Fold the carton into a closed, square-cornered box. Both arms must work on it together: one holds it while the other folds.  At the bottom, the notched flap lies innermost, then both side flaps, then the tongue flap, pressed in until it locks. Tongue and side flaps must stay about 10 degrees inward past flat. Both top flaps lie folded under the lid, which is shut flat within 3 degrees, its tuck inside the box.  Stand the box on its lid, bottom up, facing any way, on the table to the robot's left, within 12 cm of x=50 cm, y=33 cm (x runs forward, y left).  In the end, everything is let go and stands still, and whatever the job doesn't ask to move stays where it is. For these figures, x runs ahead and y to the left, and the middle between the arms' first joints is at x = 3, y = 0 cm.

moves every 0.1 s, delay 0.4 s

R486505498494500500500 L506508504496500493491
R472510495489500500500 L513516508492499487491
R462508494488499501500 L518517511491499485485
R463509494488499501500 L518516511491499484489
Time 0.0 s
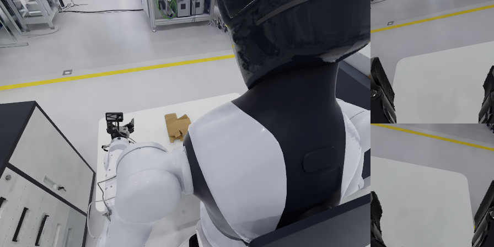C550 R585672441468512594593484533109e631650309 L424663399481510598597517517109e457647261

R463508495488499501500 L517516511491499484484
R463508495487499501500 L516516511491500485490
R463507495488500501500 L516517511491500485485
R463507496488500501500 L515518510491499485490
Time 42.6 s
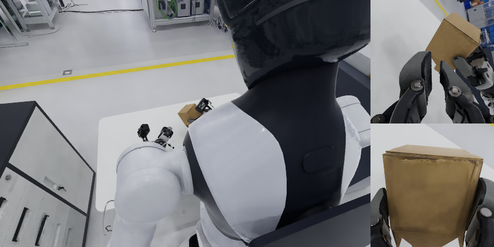C550 R511679417423530556558499581088e628645346 L483678395531520593541409505010e463648258

R500501499457517532490 L500501500498499494500
R500501499456516531490
R500500499457516531490
R500499500475510519490e475506475
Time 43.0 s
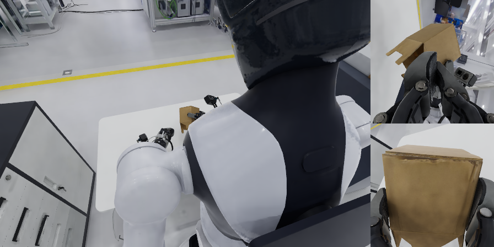C550 R512679417423529556558569543088e621652333 L483678395531519593484405525000e473650258

R499499499493504506490e488502488
hold
hold
hold
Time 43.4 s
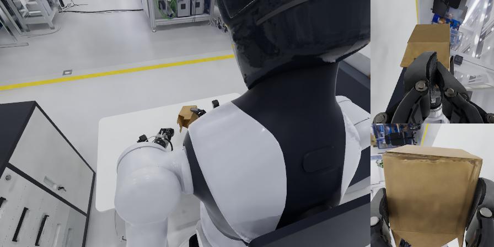C550 R512680417423529556524596484088e611657321 L483679395531520593481405526000e475651258

hold
L504505513
L507509527
L509510533500501499500
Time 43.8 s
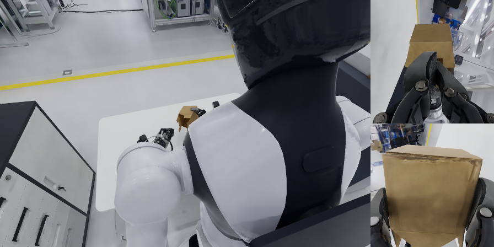C550 R512680417423529557521596480088e608657319 L483679395531520593481405526000e475651259

L510511532
L521506521
L531499511
L536496507
L535495508
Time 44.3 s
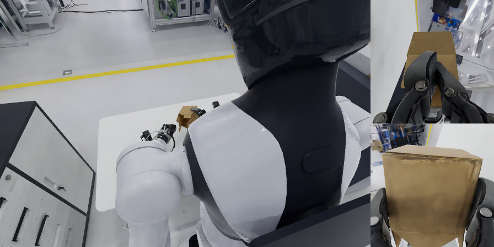C550 R512679417423529557521596480088e608657319 L486681405532519593481405526000e476654267

L523494494
L510491479
L509492474
L515491477
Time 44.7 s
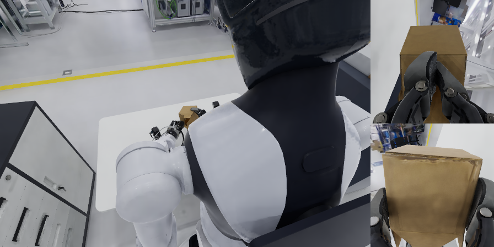C550 R512679417423529557521596480088e608657319 L498681410532520593481405527000e480655271

L509494484500501500540
L499498489500501500540
L494501495500500500540
L495502497500500500540
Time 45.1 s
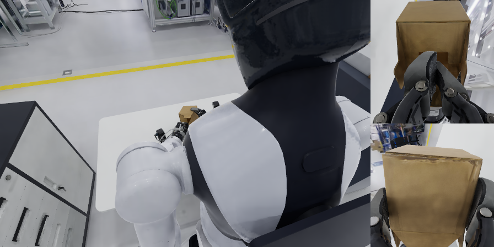C550 R512679417423529557521596480088e608657319 L504678403532520593481405526000e483653266

L497501499500500500540
L498501499500500500540
L499501499500500500537
L499501499500500500524
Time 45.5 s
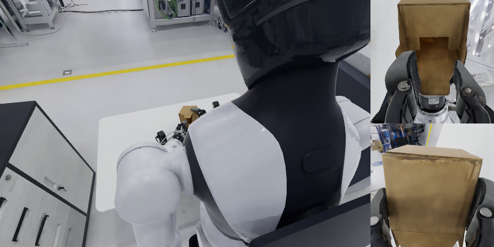C550 R512679417423529557521596480088e608657319 L504677399533519592481406527048e483652262

L500501500500500500511
hold
hold
hold
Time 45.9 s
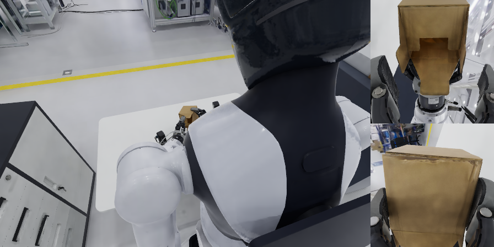C550 R512679417423529557521596480088e608657319 L504677399533519592481406527102e483652261

hold
L502502507
L504503514
L505502515
L504502509500500500467
L502502505500500500467
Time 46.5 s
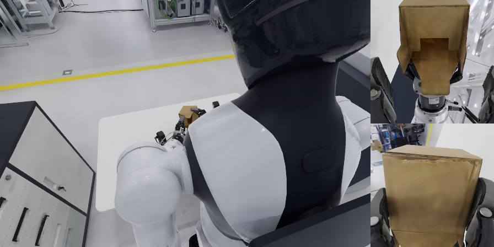C550 R512679417423529557521596480088e608657319 L504677399533519592481406527108e483652262

L501500503500500500460
L501499503500500500470
L502499502500500500466
L502500503500500500479e506500502
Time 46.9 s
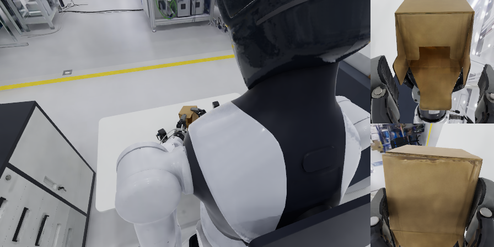C550 R512679417423529557521596480088e608657319 L505679404533519592481405527089e484654266

L503501505500499500490
L502501507
L502501507
L502500507
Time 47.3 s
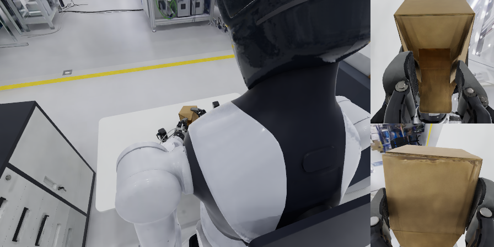C550 R512679417423529557521596480088e608657319 L506678404533519592481405526042e484654267

L503501507
L502500505
L502500503
L501500503
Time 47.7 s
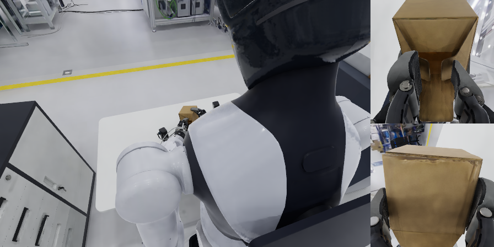C550 R512679417423529557521596480088e608657319 L506679407533519593481405527037e485654269

L501499502
L501499501
hold
L501499501
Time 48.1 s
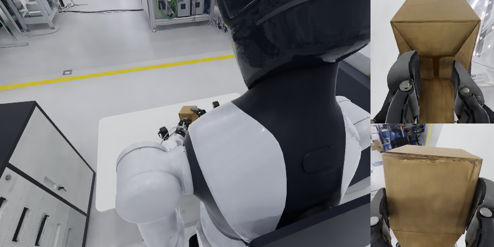C550 R512679417423529557521596480088e608657319 L507680408532519593481405527037e486654270

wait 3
L496495487500501500483
L491491473500502501483
L487491468500502501489
L493490468500501501478
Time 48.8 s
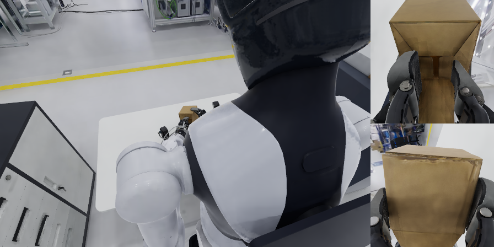C550 R512679417423529557521596480088e608657319 L507679408532519593481405526037e486654270

L498490466500500500480
L514490474500500500490
L526489484
L534488488
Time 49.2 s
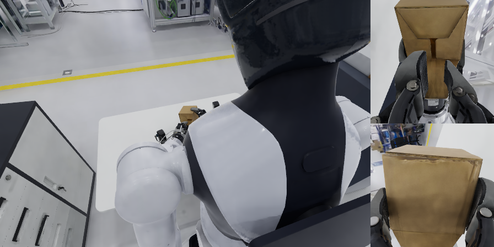C550 R512679417423529557521596480088e608657319 L504676399534519592482405527015e484652262

L529493497
L525497507
L513501515
L503506517
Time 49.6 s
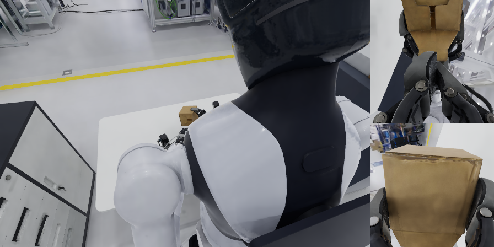C550 R512679417423529557521596480088e608657319 L510672390534520592483405527000e486649253

L488509516
L478510514
L476512518
L479513522
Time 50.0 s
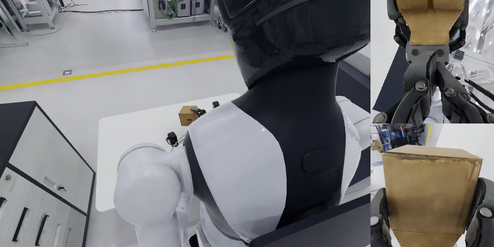C550 R512679417423529557521596480088e608657319 L518671393534519592482405526000e490649255

L482512521
L483510518
L490507509
L494506509
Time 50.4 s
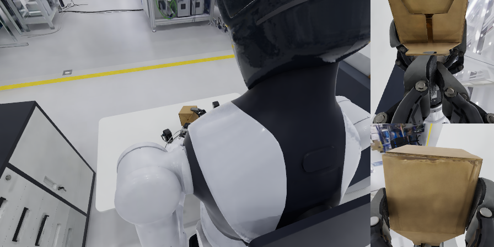C550 R512679417423529557521596480088e608657319 L511675400534519592482405526000e487652262

L496506511
L496504509
L500503508
L502503508
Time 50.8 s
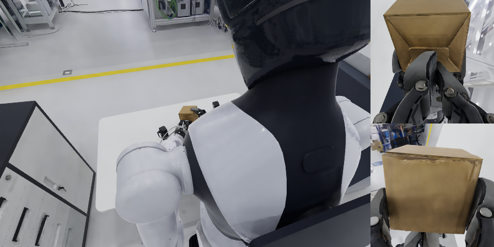C550 R512679417423529557521596480088e608657319 L507678407534519592482405526000e485654269

L502501506
R498500498 L502501505
R498500498 L503501506
R499500498 L504501506
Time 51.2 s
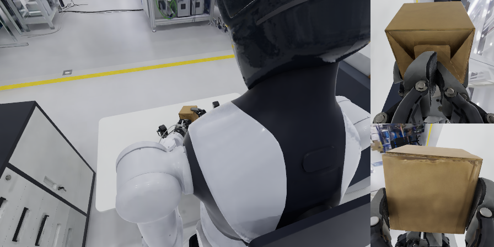C550 R512679417423529558521596480088e608657319 L506679410534519592483405527000e485655273

R498500498 L504501506
R499500498 L505501507
R499500498 L504501505
R498500498 L504500502
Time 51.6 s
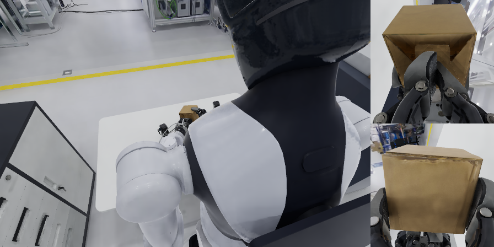C550 R512679418424529558521596480088e608657319 L507679412534520592483405527000e485655275

R497499497 L503499501
R497499497 L503499501
R497499497 L503499501
R497499497 L503499500
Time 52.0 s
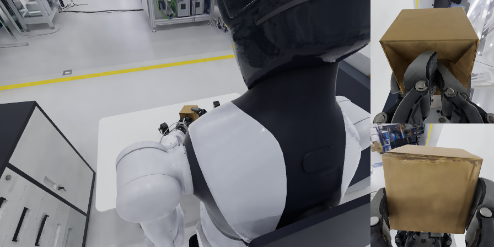C550 R512680418424529558521596480088e609657319 L507680414533520592483405527000e485655276

R497499497 L503499500
R497499497 L503499500
R497499497 L503499500
R497499497 L503499500
R497499497 L503499500
R497499497 L503499500
R497499497 L503499500
R497499497 L503499500
R497499497 L498498491500501500530
R497499497 L494497484500501500530
L492498482500501499523
R501499502 L493499487500500500506
R503500502 L491499492500500500540
R502500502 L491500494500500500540
R502501502 L490502495500500500538
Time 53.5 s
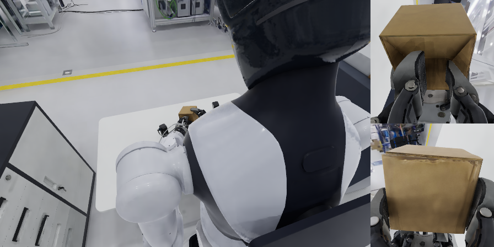C550 R511679417423529557521596480088e608657319 L506679411534520592483405527027e485655274

R502501502 L492502495500500500519
L493501497500500500508
L494501498500500500530
L492501499500500500529
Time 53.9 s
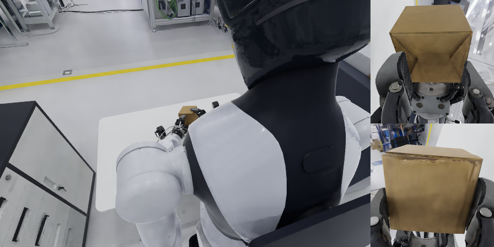C550 R511679417423529557521596480088e608657318 L503679408534519592482405526066e483655271

L493502499500500501519
L496502499
L498501499
L498501500
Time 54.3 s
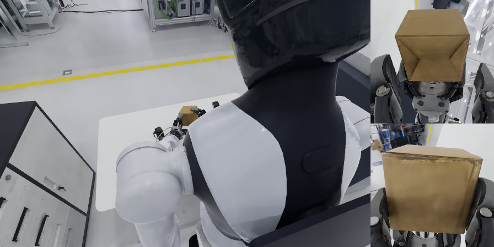C550 R512679417423529557521596480088e608657318 L501679407534519592482405526097e482654270

hold
hold
hold
hold
hold
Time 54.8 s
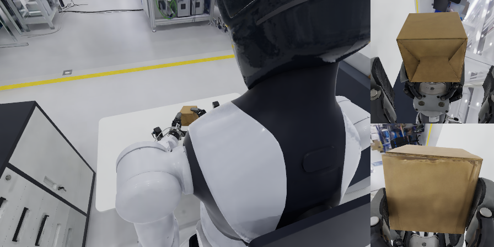C550 R512679417423529557521596480088e608657319 L499680407534519592483405526108e482655270

L503502508
L505504514
L507503516
L504502509
L504501508
L504501508
L504500509
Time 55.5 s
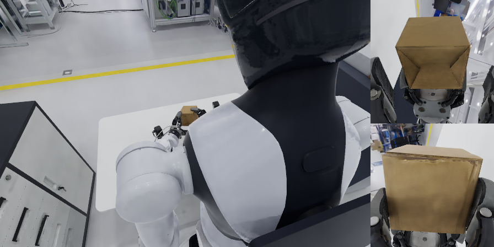C550 R512679417423529557521596480088e608657319 L500681410534520592483405527108e482655273

L503501508500499499500
L503501508
L504501507
L504501507
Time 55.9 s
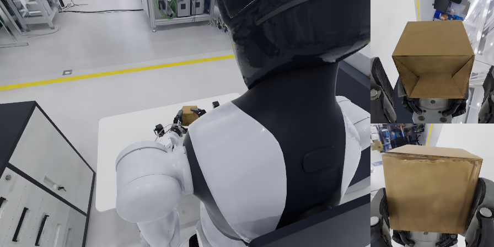C550 R512679417423529557521596480088e608657319 L501682414534520592483405527108e482655276

L503500504500500500494
L502499502500500500494
L501499501500500500488
L501499501501500500488
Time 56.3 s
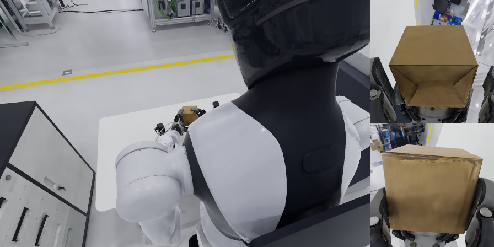C550 R512679417423529557521596480088e608657319 L502682416534520592482405527108e483656279

L501499500500500500488
L501499500500500500488
L501498501501500500488
L501498501501500499488
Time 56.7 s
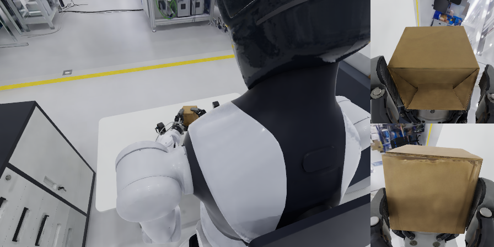C550 R512679417423529557521596480088e608657319 L502682417534520592482405527097e483656280

L501499500501500499494
L500499500500500500494
L500499500500500500494
L500499500500500500504
